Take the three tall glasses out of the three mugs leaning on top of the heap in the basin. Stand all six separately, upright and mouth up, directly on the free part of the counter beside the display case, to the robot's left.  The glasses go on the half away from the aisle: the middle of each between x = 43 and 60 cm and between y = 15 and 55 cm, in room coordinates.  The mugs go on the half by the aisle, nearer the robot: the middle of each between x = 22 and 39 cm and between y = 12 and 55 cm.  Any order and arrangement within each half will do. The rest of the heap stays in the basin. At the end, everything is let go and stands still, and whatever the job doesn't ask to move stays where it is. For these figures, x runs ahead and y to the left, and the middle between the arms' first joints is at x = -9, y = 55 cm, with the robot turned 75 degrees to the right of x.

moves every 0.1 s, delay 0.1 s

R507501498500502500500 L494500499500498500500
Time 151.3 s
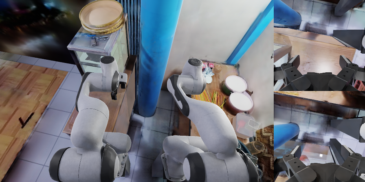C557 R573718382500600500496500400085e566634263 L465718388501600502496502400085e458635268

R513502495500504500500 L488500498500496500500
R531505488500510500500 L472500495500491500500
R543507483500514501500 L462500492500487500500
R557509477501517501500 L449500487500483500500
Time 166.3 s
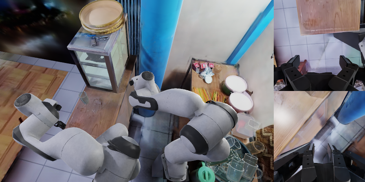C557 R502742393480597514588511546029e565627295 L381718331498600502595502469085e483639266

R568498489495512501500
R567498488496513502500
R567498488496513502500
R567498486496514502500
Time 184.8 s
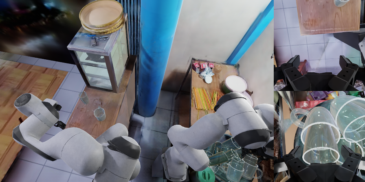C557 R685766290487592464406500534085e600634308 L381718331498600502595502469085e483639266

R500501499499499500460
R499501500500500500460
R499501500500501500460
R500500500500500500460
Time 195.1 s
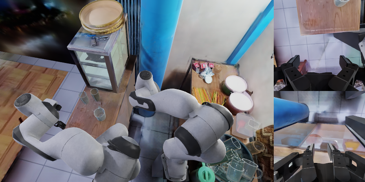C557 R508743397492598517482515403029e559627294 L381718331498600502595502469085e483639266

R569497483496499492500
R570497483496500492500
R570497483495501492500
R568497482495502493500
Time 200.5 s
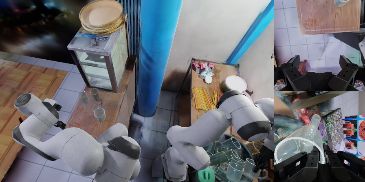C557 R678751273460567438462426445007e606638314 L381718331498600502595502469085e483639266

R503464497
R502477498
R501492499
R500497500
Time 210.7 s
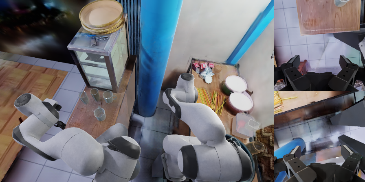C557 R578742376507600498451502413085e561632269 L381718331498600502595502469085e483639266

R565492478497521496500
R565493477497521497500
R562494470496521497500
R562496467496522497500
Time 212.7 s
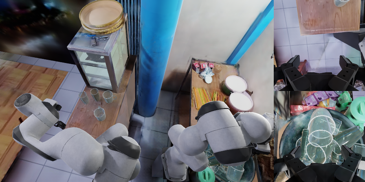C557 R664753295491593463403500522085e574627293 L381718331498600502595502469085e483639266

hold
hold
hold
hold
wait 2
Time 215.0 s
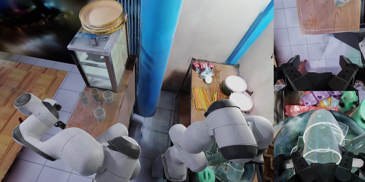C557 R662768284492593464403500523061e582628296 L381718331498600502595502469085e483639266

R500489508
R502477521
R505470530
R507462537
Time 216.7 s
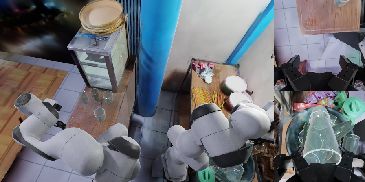C557 R665737308493593465402500519061e568627290 L381718331498600502595502469085e483639266

R462501544505489498490
R458502549506487498490
R456502553506486498490
R456502552505487498490
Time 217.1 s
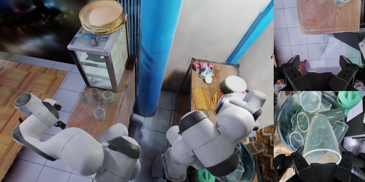C557 R649737327501596471400502501061e558628284 L381718331498600502595502469085e483639266

R454501549505487498490
R452501547506486498490
R449501544506486499490
R446502541506486500490
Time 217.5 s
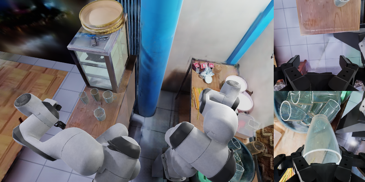C557 R630738349510597480402505480061e553631277 L381718331498600502595502469085e483639266

R444502538506486500490
R442501534506485500490
R439501529506485501490
R438501527506485502490
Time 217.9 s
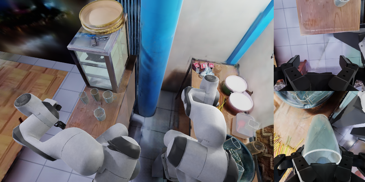C557 R606738365513599491410508458061e553633269 L381718331498600502595502469085e483639266

R436501523506485502490
R435500520505485502490
R434500517505486503490
R434501516505487503490
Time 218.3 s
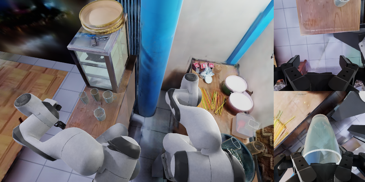C557 R579738376511599502422510438061e557635264 L381718331498600502595502469085e483639266

R434501515505488503490
R433502514504488504490
R433500513504489505490
R433500512504490505490
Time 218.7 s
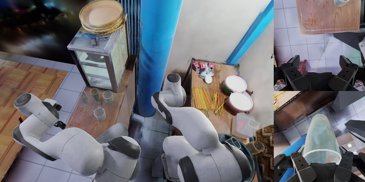C557 R550739382505599510435511425061e562633266 L381718331498600502595502469085e483639266

R432501509504490505490
R431501508503491505490
R432501507502492506490
R432500506502492506490
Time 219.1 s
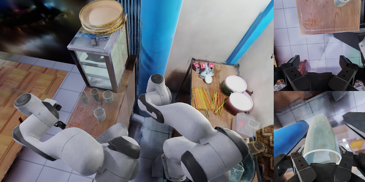C557 R521739386496599516446511416061e563630275 L381718331498600502595502469085e483639266

R432500506503493506490
R431500505503494506490
R430501505502495506490
R431501506501496506490
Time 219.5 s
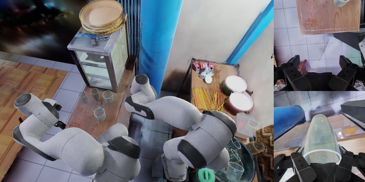C557 R492739389485597519455510411061e559627289 L381718331498600502595502469085e483639266

R432501507501496506490
R432500507502497507490
R432500507501498507490
R431501506501498507490
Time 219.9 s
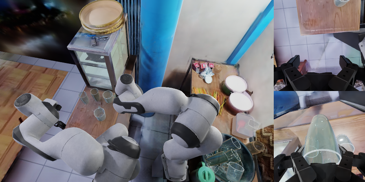C557 R463739391475595520459508409061e553628307 L381718331498600502595502469085e483639266

R431500507501499507490
R430500507501500507490
R431500506500501507490
R430500507500501507490
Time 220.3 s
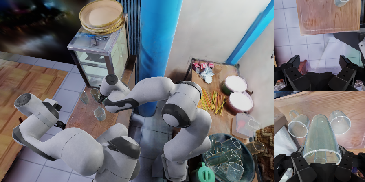C557 R433739394464591520460505408061e545635327 L381718331498600502595502469085e483639266

R433503507500500507490
R435507506500500506490
R450521506501501505490
R463533506501501504490
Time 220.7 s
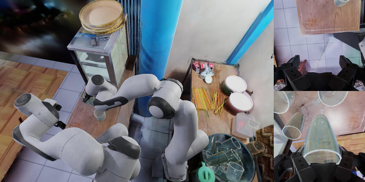C557 R406741396456588520460501409061e532647339 L381718331498600502595502469085e483639266

R481548503
R491553504
R498549503
R498543501
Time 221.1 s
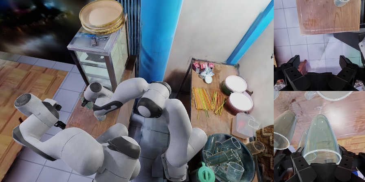C557 R400762397454587520459500409061e522659345 L381718331498600502595502469085e483639266

R498529501
R497519501
R498510501
R499509501
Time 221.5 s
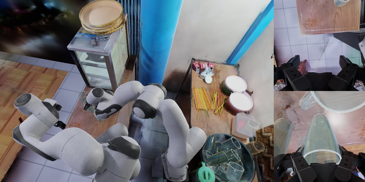C557 R399774397454586521459500409061e517665346 L381718331498600502595502469085e483639266

R499506501
R500506500e495502497
R500506500e496502497
R500506499
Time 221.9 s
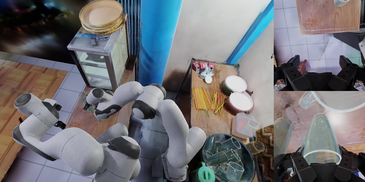C557 R399774398453586521459500409061e516666346 L381718331498600502595502469085e483639266

R501506499
R501506500
R501505500
R501505499
R501503500500500500521
R500501501500500500521
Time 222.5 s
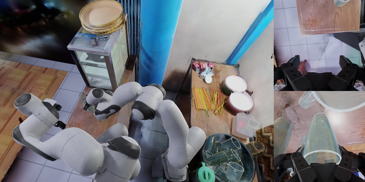C557 R399774398453586521459500409061e516666345 L381718331498600502595502469085e483639266

R500500501500500500521
R500500500500500500514
R502494499500500500505
R504488498
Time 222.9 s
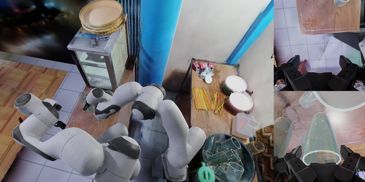C557 R399774398453586521459500409082e516665345 L381718331498600502595502469085e483639266

R509470496
R513458494
R527450492500498498500
R537451491500497496500
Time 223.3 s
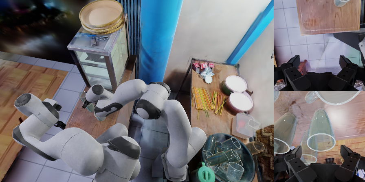C557 R402760397453586522459501409082e523656342 L381718331498600502595502469085e483639266

R554466493501495494500
R563479494502493492500
R570494494502492491460
R570497494502492491460
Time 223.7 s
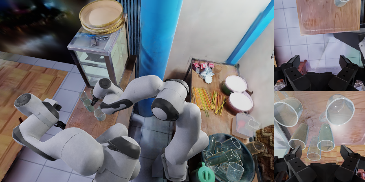C557 R425746394461590521467508406080e539640333 L381718331498600502595502469085e483639266

R570498494502492491460e528476461
R570498494503492491461
R569497494502493492471
R569498495501494491481
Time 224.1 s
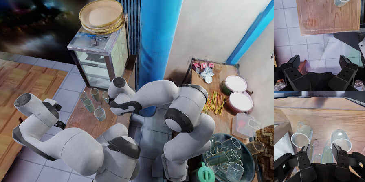C557 R455745391472594520481515403044e550631317 L381718331498600502595502469085e483639266

R569498496501494491491
R568497496501494491500
R570497496500496492500
R570498496499497492500
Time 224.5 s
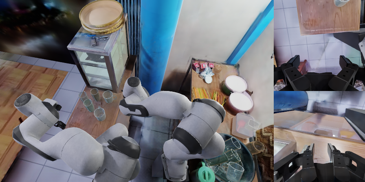C557 R485744389483597519491518402029e556627297 L381718331498600502595502469085e483639266

R569498496498497491500
R568498495498498491500
R569497497498499491500
R570497496498500491500
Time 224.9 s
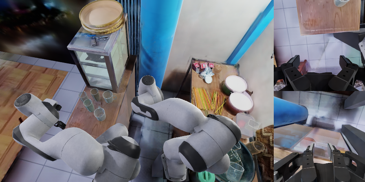C557 R514743387496599516497516401029e562628282 L381718331498600502595502469085e483639266

R570498495497500491500
R569497494496501492500
R569497492495502493500
R569496490494502494500
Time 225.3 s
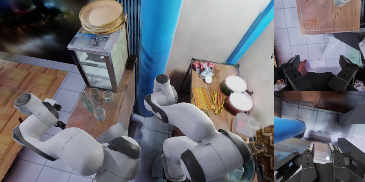C557 R544742383508599510497510401029e563631272 L381718331498600502595502469085e483639266

R568496488493503494500
R568495487493504494500
R567495485492505495500
R567495483492505496500
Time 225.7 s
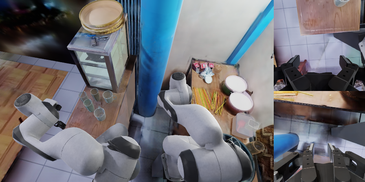C557 R573740377516599498491500400029e561632268 L381718331498600502595502469085e483639266

R566494481491506497500
R565495479490507498500
R563496474489507499500
R562497471489507500500
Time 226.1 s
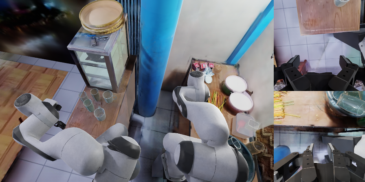C557 R601738367519597483481486403029e559632270 L381718331498600502595502469085e483639266

R557499464489507502500
R554500460489507503500
R550502454490507505500
R546502450490507506500
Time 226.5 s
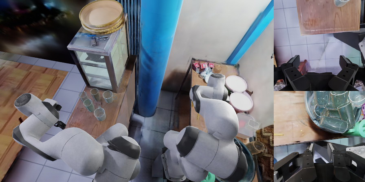C557 R624737349512593465471470409029e561629277 L381718331498600502595502469085e483639266

R540504445490507507500
R537505444491507508500
R534506443491507509500
R534505441491507510500
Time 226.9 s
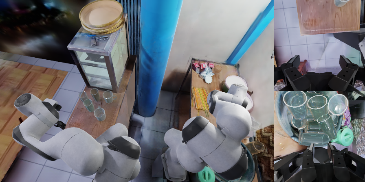C557 R640739324496588452466454418029e565628282 L381718331498600502595502469085e483639266

R533506442491507510500
R534506442491507509500
R532507443491507509500
R530509446492507509500
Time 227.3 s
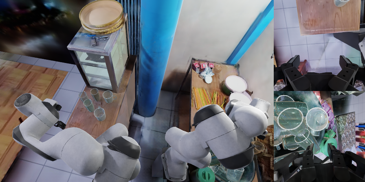C557 R652741298478579443465439429029e575627292 L381718331498600502595502469085e483639266

R520520458494504506500
R512529468496502503500
R501527484
R500518490
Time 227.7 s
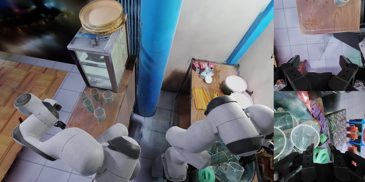C557 R659750281468572439466431436029e587629301 L381718331498600502595502469085e483639266

R501506497
R500502499
hold
hold
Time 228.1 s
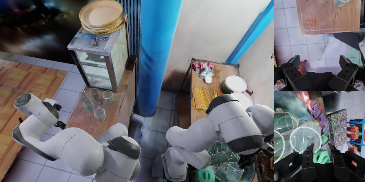C557 R659753280468572439466431436029e589629302 L381718331498600502595502469085e483639266

R499505497
R499509493
R496519484
R495525478501499500500
R493525478
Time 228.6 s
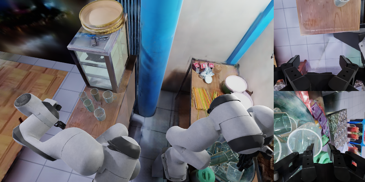C557 R657758276468572439466431436029e591630303 L381718331498600502595502469085e483639266

R494520482
R497512489
R499509492
R500505496500500500470
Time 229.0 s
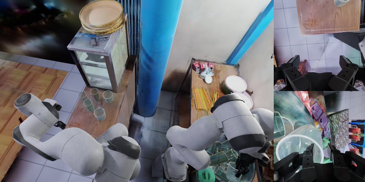C557 R655765269468573439467431435029e594631304 L381718331498600502595502469085e483639266

R500502498500500500470
R500501500500500500473
R500501500500500500484
R500501500500500500493
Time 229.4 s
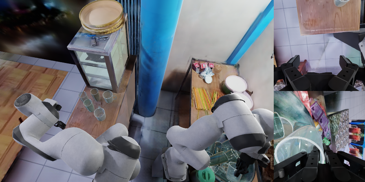C557 R655766268468573439466431435007e594631304 L381718331498600502595502469085e483639266

R500500500500500500493
R499494500500500500493
R499487499
R499472498
R500462497
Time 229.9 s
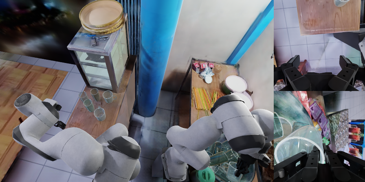C557 R655764268468573439466431436006e593630303 L381718331498600502595502469085e483639266

R500454497
R500451498
R499464499
R499477499
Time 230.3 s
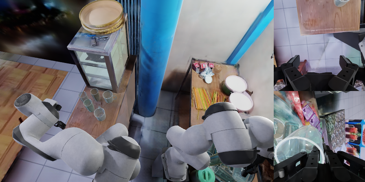C557 R655744267468573440466432435006e580627292 L381718331498600502595502469085e483639266

R500493499
R501497499
R501498500
hold
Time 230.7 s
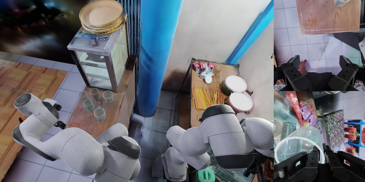C557 R654741267468573439466432435006e577627290 L381718331498600502595502469085e483639266

hold
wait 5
R498500506501498500493
R495499512502495501493
R488499528504490501493
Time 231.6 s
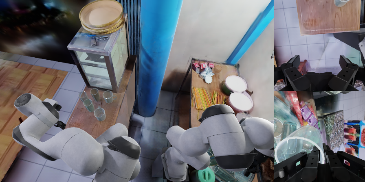C557 R654741269469573439468432434006e575627289 L381718331498600502595502469085e483639266

R484499539505486501493
R478499554507480502493
R476499560509478503493
R474499564510477502493
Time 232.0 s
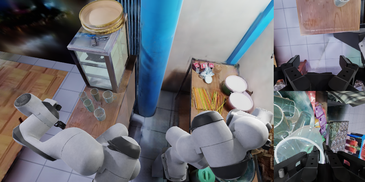C557 R648740287483578440489438423006e567628283 L381718331498600502595502469085e483639266

R475499562509477502493
R475500562509477503493
R475500564509477503493
R475499564510477503493
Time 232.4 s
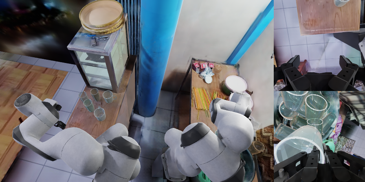C557 R639739315501585448521449416006e561630275 L381718331498600502595502469085e483639266

R473499562509477503493
R469499559509477504493
R466499558508476505493
R458498554508475506493
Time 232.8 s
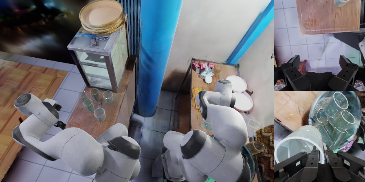C557 R628738342513592463553462424006e563631272 L381718331498600502595502469085e483639266

R454498550507475506494
R447497542506475506494
R444497537504475506494
R439497530503475506494
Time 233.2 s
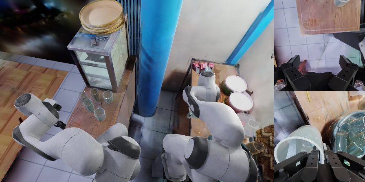C557 R608737363518596477582473449006e568631270 L381718331498600502595502469085e483639266

R437497527503476507494
R435497522502477507494
R436496519501478506494
R435496518499479506494
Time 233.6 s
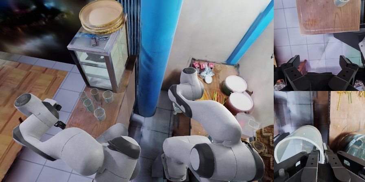C557 R581735375516598487597482482006e573631271 L381718331498600502595502469085e483639266

R434497519499480506494
R434497518499481505494
R433497516499481504494
R433497514498483504494
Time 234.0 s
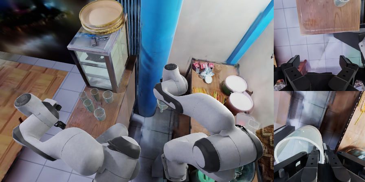C557 R553734382512599491598489514006e574629280 L381718331498600502595502469085e483639266

R434497515497484504494
R434497514497485503494
R433497513497486503494
R432497511497486502494
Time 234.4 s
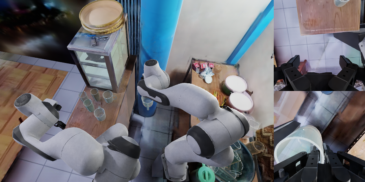C557 R525733389510599490592494539006e569627295 L381718331498600502595502469085e483639266

R433497512496487502494
R433496512496487501494
R433496512496487502494
R434497512496487502494
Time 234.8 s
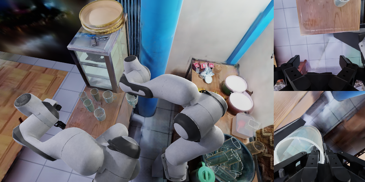C557 R496732394510599488581499559006e558628311 L381718331498600502595502469085e483639266

R434498512496486502494
R436506512497487501494
R438514511497488501494
R453532509497491500494
